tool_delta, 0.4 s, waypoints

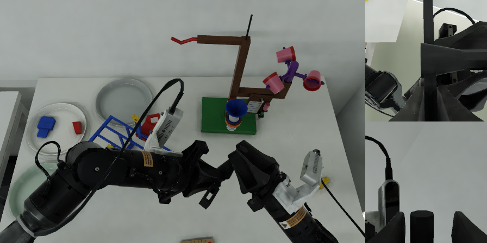R 103 537 240, -63 -39 67, 42 55 72, 35. L 56 548 200, 85 51 9, 46 -82 34, 9. Camera 912, 0 87 50, 100 0 0

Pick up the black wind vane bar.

R499500500501499500470 L499500500500499500491
